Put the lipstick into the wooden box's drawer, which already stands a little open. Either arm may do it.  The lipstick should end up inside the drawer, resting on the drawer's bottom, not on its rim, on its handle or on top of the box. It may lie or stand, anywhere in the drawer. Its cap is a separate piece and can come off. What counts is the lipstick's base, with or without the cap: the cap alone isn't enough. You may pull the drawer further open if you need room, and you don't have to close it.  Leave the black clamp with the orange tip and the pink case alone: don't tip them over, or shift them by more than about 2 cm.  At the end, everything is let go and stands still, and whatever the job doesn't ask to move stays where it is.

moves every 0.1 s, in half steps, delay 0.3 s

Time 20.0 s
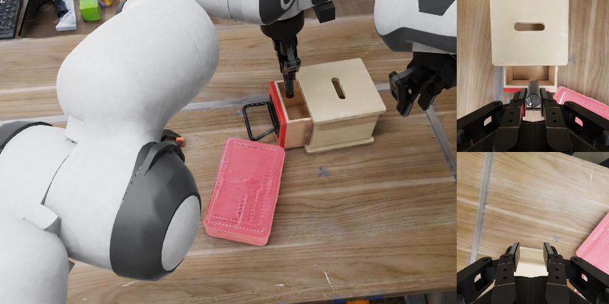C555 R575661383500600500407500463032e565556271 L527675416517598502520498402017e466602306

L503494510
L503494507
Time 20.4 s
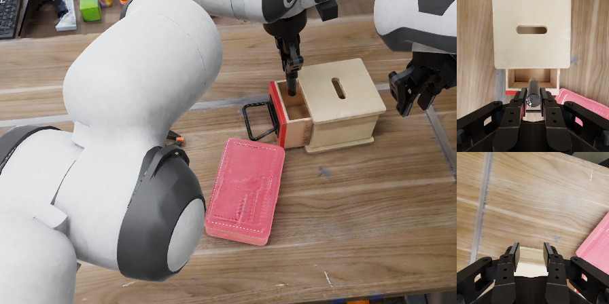C555 R575661383500600500407500463032e565556271 L528675417517598502520499402017e467605307

hold
hold
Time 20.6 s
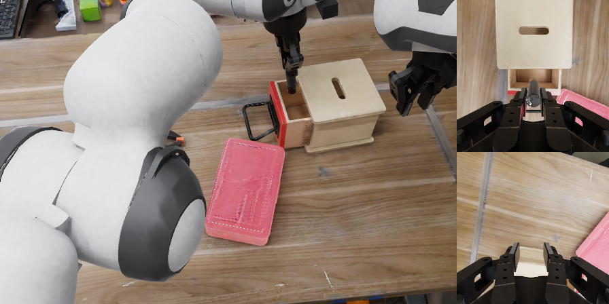C555 R575661383500600500407500463032e565556271 L528674418517598503520500402017e467605307

hold
hold
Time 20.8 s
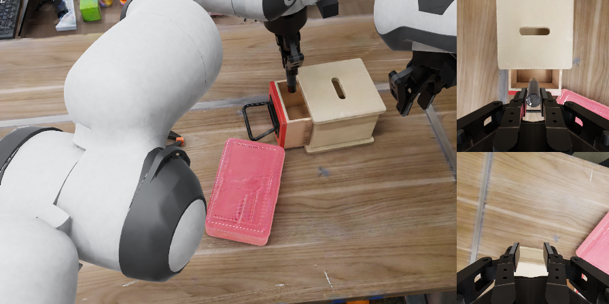C555 R575661383500600500407500463032e565556271 L528674418517598503520500402017e467606307

hold
hold
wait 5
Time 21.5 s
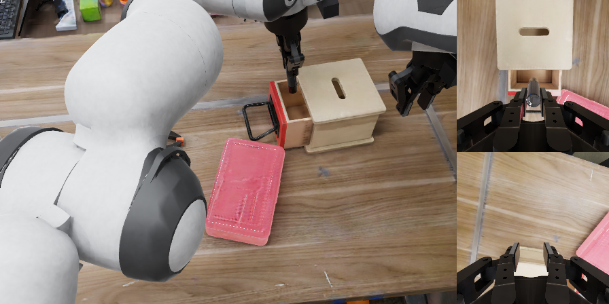C555 R575661383500600500407500463032e565556272 L528674418517598503520500402017e467606307

hold
hold
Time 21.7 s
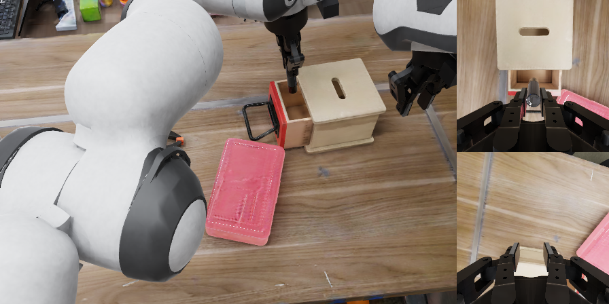C555 R575662384500600500407500463032e565556272 L528674418517598503520500402017e467606307

L504520499499500506490
L510538497498500512490
L518564499495500520490
L528580502497500522490
